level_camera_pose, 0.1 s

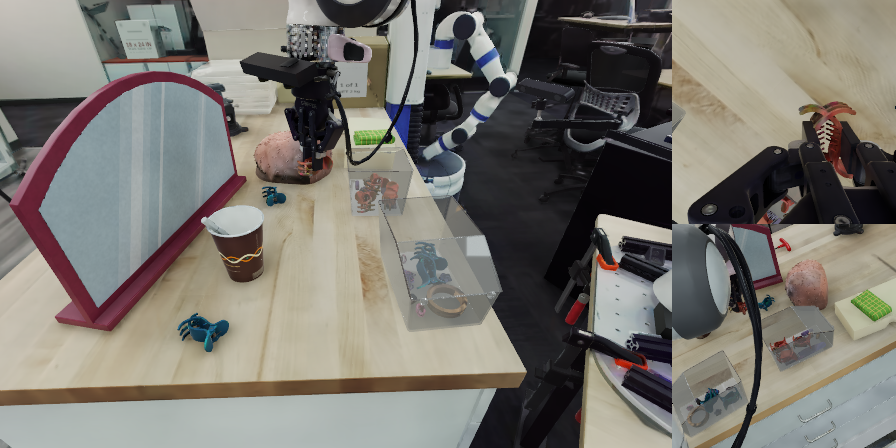R -47 250 573, -7 100 -6, -70 -1 71, 21. Camera 393, -1 56 83, 100 1 0
R488562393493600494430499571021

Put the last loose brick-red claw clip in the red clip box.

R499554400497600494413500549000
